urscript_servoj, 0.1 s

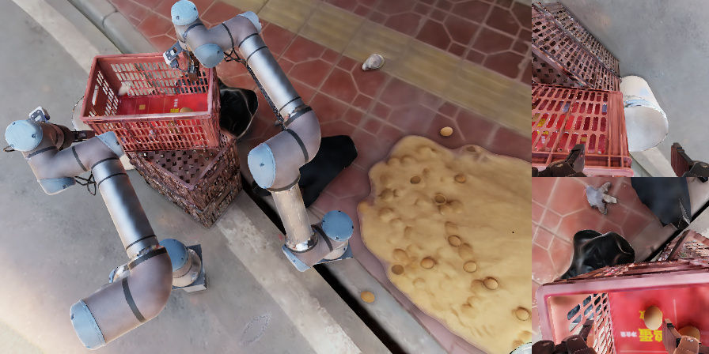R joints 114 -61 43 -83 -93 -51, 614 109 618, 19 3 -98, -95 26 -18, 71. L joints 109 -114 105 -110 -99 18, 376 524 641, 52 1 -86, 1 100 1, 88. Camera -346 24 1650, 42 -8 -90, -18 -98 0
servoj([1.9934, -1.0627, 0.7514, -1.4402, -1.6234, -0.8845]) # right
rq_move(47) # right
servoj([1.9047, -1.9944, 1.8384, -1.9262, -1.7282, 0.3137]) # left
rq_move(0) # left

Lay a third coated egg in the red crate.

servoj([1.9472, -1.1834, 0.7745, -1.4622, -1.6231, -0.9222]) # right
rq_move(44) # right
